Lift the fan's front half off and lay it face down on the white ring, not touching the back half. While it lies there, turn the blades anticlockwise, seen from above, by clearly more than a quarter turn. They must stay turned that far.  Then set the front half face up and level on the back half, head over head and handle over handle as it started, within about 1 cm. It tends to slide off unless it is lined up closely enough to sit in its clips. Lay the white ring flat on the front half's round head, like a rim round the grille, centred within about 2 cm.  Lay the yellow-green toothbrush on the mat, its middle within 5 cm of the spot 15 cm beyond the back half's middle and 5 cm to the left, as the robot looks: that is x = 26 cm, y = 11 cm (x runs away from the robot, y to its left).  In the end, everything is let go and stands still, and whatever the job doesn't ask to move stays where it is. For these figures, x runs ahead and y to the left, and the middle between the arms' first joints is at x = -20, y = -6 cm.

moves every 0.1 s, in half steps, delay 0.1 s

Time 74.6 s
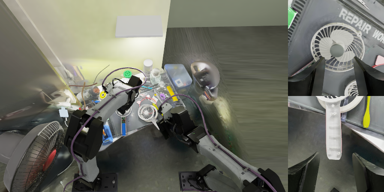C561 R521699315453574548576505565053 L469700343461587532560497580046

L499480503505502502500
L499494503
hold
L500504500
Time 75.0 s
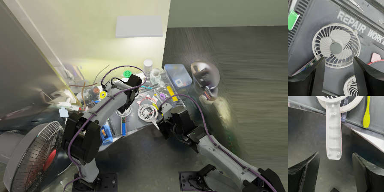C561 R521699315453574548576505565053 L468697343461585535560495580046

L500504500
L500504500
L500504500
L500504500
L500504500
L500504500
L500504500
L500504500
R490512508503500503500 L500504500
R479522519508500505500 L500504500
R480536516508498505500 L500504500
R487550505505498502500 L500504500
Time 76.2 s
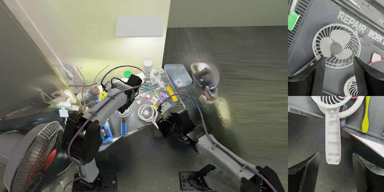C561 R519700319452571551576505565053 L468697343461585534560496580046

R493550492 L500504500
R494544490502496499500
R499534492
R503532490497500499500
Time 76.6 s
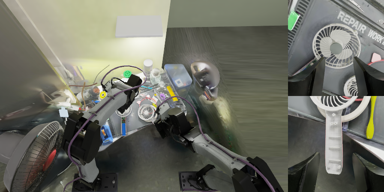C561 R518705319450570551575504566053 L468697343461585534560496580046

R505528490
R506526487
R507526484494500496489
R507524484496500495489
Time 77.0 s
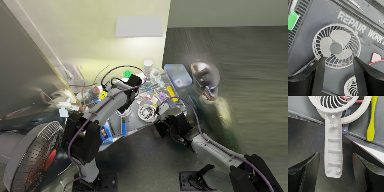C561 R517705319450570551575504566050 L468697343461585534560496580046

R507526484494500496492
R507524484494500496500
R508522486496500495460
R506514489497500497460
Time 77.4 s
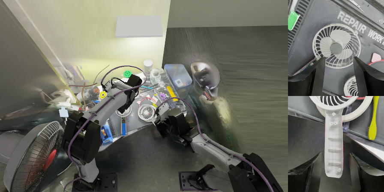C561 R518708318451571550574505567029 L468697343461585534560496580046

R502508495499500498472
R505506496499502498471
R505506496497502499471
R505504496 L508488503506508487500
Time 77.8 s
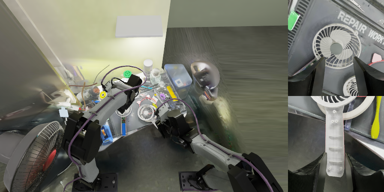C561 R518708318450571550574504567029 L468697343461585534560496580046

R505504496 L513476506511518472500
R505496490494500500490 L519464504517524461512
R506490483487500501490 L522444507523526453512
R502468482485500510490 L539430513529528448508
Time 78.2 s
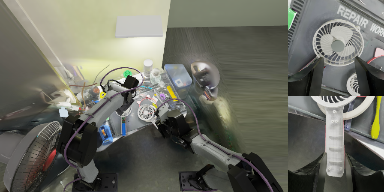C561 R518708317450571550574505567029 L468697341474589537566488575057

R497448482479500519490 L554430513531532447500
R488430492476502533490 L559438507527532449500
R477414507479502545490 L560438505527530449500
R472410515480502553490 L556434506527530449500
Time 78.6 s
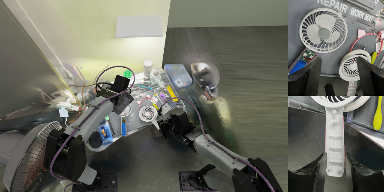C561 R519704316446572544576518562029 L474690341499588547569467564058

R470412516478502555490 L555428504529528448500
R470414516479502557490 L555424504532530449500
R470414518477502558490 L557422504532530449500
R472416517477500558490 L556420502532530449500
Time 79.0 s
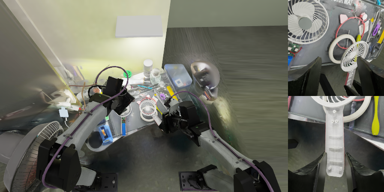C561 R518696318434563540573542553029 L480685340522583552567448553058

R472416522477500558490 L556418502534530448500
R473414525481500557490 L554416501533530447500
R475408529484500558490 L554412501535530446500
R476404533486502559490 L554410501537530447500
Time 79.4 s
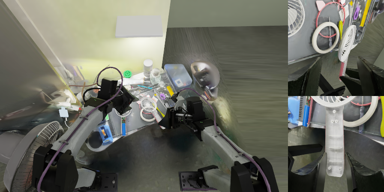C561 R517691320423553536564565540029 L485679339545572554560432542058

R479402534486502559490 L553410499539530446500
R481402533488502558490 L551412498539530446500
R482402532488502558490 L547412499539530444500
R486402531488500558490 L542414499539530444500
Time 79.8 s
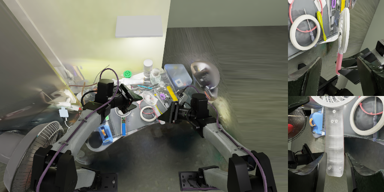C561 R515683325415538537548583527029 L491675339564555553548417528058

R489406526488500558490 L541416495539530444500
R493412520487500556490 L540424493537532445500
R494416513487500554490 L538434492535532446500
R496416512487500554490 L534438489534532448500
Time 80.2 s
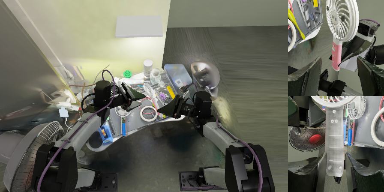C561 R514674329410519539527595515029 L496670339580533550530406513058

R499414513487500554490 L532434483534532448500
R501424513487500550490 L530438482533530451500
R502432510486502546490 L526448479530528454500
R503448503494500530490 L526462479522520468500
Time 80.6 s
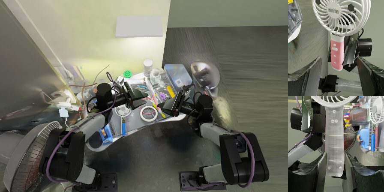C561 R513668332409503541504600501029 L500668340589512544511401505058

R504464500502498516490 L524466478518514480500
R504474500507498508490 L522466479515510490500
R504488500508498503490 L522476479512508493500
R504492500506498500490 L517482483509506495500
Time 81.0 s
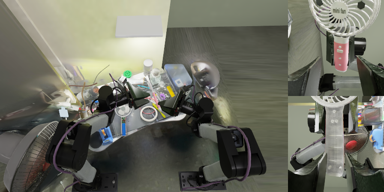C561 R513665332409498541497600498029 L503667340591506541505400502058

R504494500506498500490 L518482486509506495500
R504492499506498500490 L519484488507504495500
R504492499506498500490 L522484490509504495500
R504492500506498500490 L516480492509504495500
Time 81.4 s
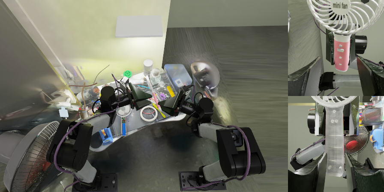C561 R513665332409498541497600498029 L505668338592506538506400502058

R504492499506498500490 L509478496509502495500
R504492499506498500490 L506476498510502494500
R502492499506498500490 L506474498510502494500
R502492499506498500490 L506474498510502494500
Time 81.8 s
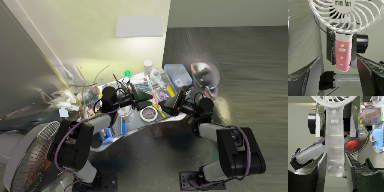C561 R514665332409498541497600498029 L506669338592506538506400503058

R500494500 L506474498510502494500
R501494502 L506476498510502494500
R501496502 L504480499509500496500
R501496504 L502486499506500498500
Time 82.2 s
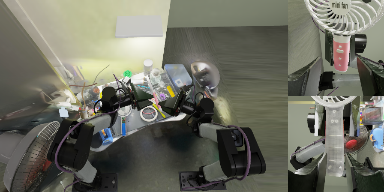C561 R514665332408498540497600499029 L507666338593503538504400500058

R500496504 L500492500
R500498504 L500494500
R499496503 L500494500
L500494500
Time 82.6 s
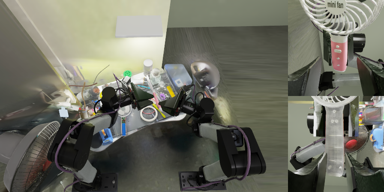C561 R514665332408497540497600500029 L507666338593503537503400499058

L500496500
L500496500
L500496500
L499496498
L499496498
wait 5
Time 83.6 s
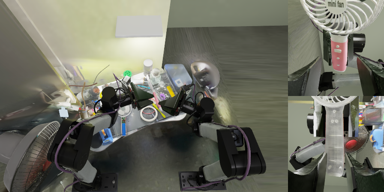C561 R514664332408497540497600501030 L507665338593502538503400498058

hold
hold
L500504500
R500500500494500513490 L499508498502506489500
R500502500491500527490 L499512496507512474500
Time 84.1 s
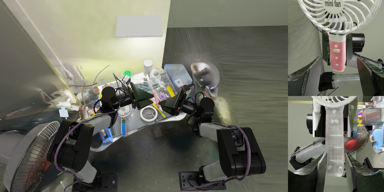C561 R514664332408496540497600501030 L507665338593501538502400497058

R500502500490500525490 L497514497506512476500
R503500497492500518490 L495520493502510484500
R505486490498502511490 L493502488505508490500
R503492490499502509490 L495500487506506493500
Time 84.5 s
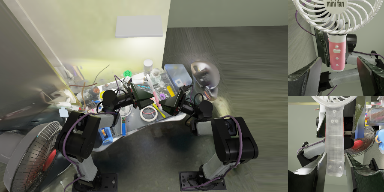C561 R514664333409490539488599499030 L508665338593492535493400495058

R502502493496502506490 L495512491
R502506495493504505490 L495520493
R503510497493504503490 L496524495
R502510499494502502490 L495524498494502502500
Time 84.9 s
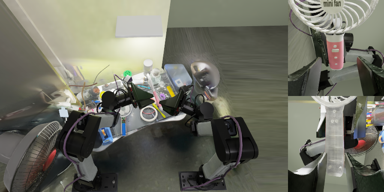C561 R514664332409488540486599498030 L508664337594489532491401493058

R501506502 L496516500
L496508501
L496504501
L498504501
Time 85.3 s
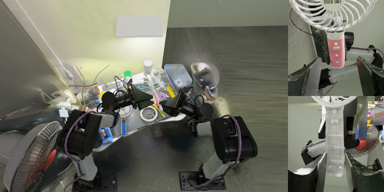C561 R514665332409489541486599496030 L507666337594490532491401494058

L499504503
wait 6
L512504508498498501492
L523506515496498500492
L527504515496498500495
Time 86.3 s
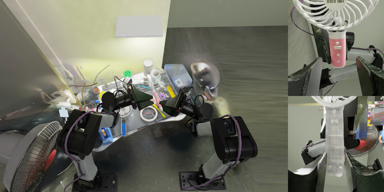C561 R514665332409489541486599496030 L507667337594491532492400496051

L531498518
L529488514
L525484514
L520486512
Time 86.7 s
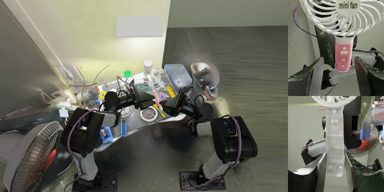C561 R514665332409489541486599496030 L510668338594491532492400498050

L515488511
L514488509502500499492
L514488509502500499492
L514488508504500499494
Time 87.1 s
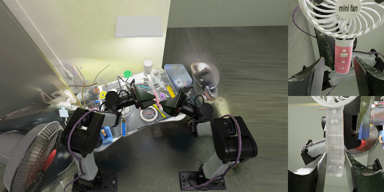C561 R514665332409489541486599496030 L510668339594492533492400498043

L513490506
L510492505502500499460
L506494504502498499460
R499492498 L503500503498498501474
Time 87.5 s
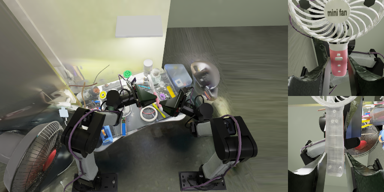C561 R514665333410489541486599495030 L512667339594491532491400497027

R499494498 L503500501498498501473
R499494498 L503500501498498501473
R499494498504500500519
R499494496504500500519
R499494496504500500518
R499494498 L497494499
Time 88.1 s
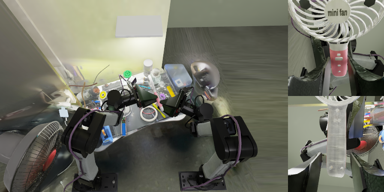C561 R514665333410489541486599495048 L513668340594493533492400500027

R499496498 L495490498506502498490
R499496498 L495490498506502498490
R499496498 L495490498506502498490
R521508488500498483539 L483502489502504512490
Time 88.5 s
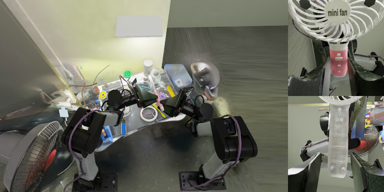C561 R514665333410489541486599496048 L513668340594493534492400500027

R545520476496496467539 L469516482497506527490
R560518473488496453524 L461524476494504541490
R569538478468500446500 L456530470493506550490
R571544483455502440500 L457552465487506556490
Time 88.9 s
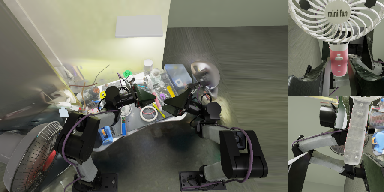C561 R519659329409492540498599517087 L508667339594505534506400497027

R583534481453504433500 L460566464483508560490
R598510475457506422500 L461564461483508560490
R611492466462506412500 L459558460485506561490
R624480454462506401500 L456554459485504561490
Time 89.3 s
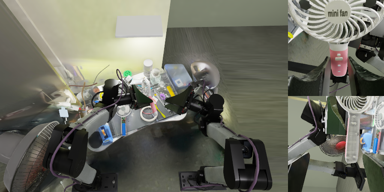C561 R522661334410502543510598515087 L504674336589532532534406501027

R636472441463506392500 L454552458485504561490
R628472431460504397500 L465538464488504546490
R622472421459504404500 L475524469489504528490
R611474410457502411500 L487510471492504514490
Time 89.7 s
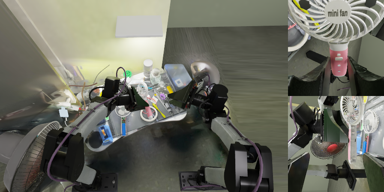C561 R527661339413512547522596516087 L498680334579554530555417505027

R602476398456500420500 L494498479496504506490
R590480388455498427500 L498490484
R581484381452494437500 L501486487
R568486377451494444500 L503484490
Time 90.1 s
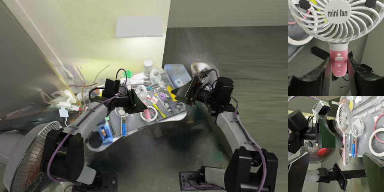C561 R532659342418523551536592516087 L497682332577557528558419506027

R578480374452494437500 L493496488499502515490
R567484373451494446500 L492502490499502515490
R576480374452496437500 L482516488496502529490
R583476376452498431500 L474530482494500539490
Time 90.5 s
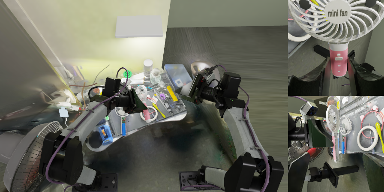C561 R538656341424536553551584516087 L497680331574561527563422505027

R590474377452500424500 L467540481492500550490
R575482379452498437500 L472538483492500540490
R579486377451500433500 L467544481489500545490
R579494377449502434500 L462550478489498549490
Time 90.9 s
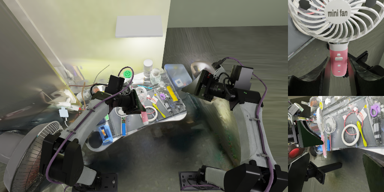C561 R547649340437552558572568517087 L494682329561575526577436504027

R580502379445504435500 L459554477487500556490
R576516385443506441500 L456560476486498559490
R568534388439508446500 L451566478483498562490
R563540390438510451500 L448572477482496565490
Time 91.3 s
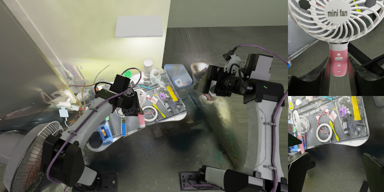C561 R560640338462568563591538514087 L490685326542587525590456503027

R542540392442508467500 L457562482485496551490
R536534394446506471500 L455558483486496548490
R529534397448506475500 L456554485487496544490
R526528400449504474500 L459552488489496543490
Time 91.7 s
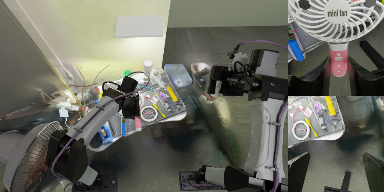C561 R568639337481575563598519507087 L487689324523595522597475504027

R518532403450504483500 L466548490488496537490
R514536402449502485500 L470548490488496530490
R510540404449502490500 L476546492489496526490
R508538405449502490500 L477548492490496523490
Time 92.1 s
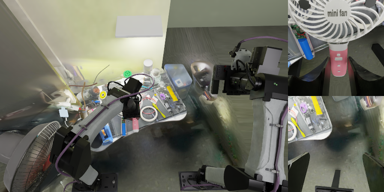C561 R572636336491577564600508504087 L484692324512597522599487504027

R507536407451502491500 L479548491489496521490
R506536405451502491500 L479548491489496521490
R507536407451502491500 L479550489487496522490
R503540407453502495500 L480546488488496520490
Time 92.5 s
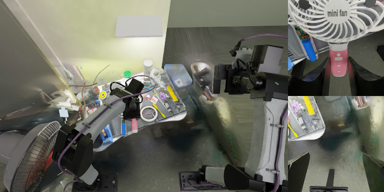C561 R575635336498577564600501503087 L483694324507598521600492503027

R496542407452500497500 L483540489489496517490
R493546409451500502500 L485534489491496514490
R490546407452500503500 L485532489490494512490
R490546407451500506500 L485532489490494512490
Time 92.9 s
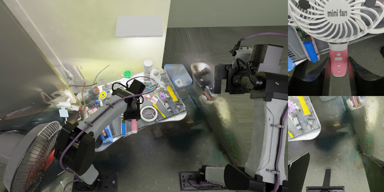C561 R576634336500577564600497502087 L483695324505598521600494503027

R490546407451500506500 L485532489489494511490
R489544410453500505500 L487528488489496511490
R488544414455500506500 L490518491492496507490
R488540419459500505500 L493510492495498504490
